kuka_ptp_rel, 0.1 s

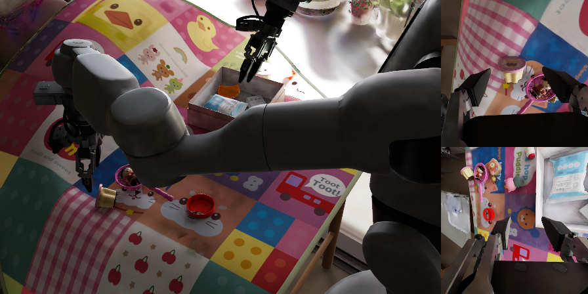R joints 42 28 -97 95 138 -41 9, 490 -207 181, 17 50 -85, 5 -86 -50, 50. L joints -13 -71 57 -46 -157 32 -74, 644 185 89, 5 2 -100, 52 -86 1, 79. Camera -70 773 959, 41 -63 -66, -84 -54 0

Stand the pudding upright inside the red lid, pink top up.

R: GRIP(51.2)
L: PTP_REL {A1 0.99, A2 0.15, A3 0.31, A4 -0.14, A5 0.71, A6 -0.40, A7 1.06}
L: GRIP(80.3)
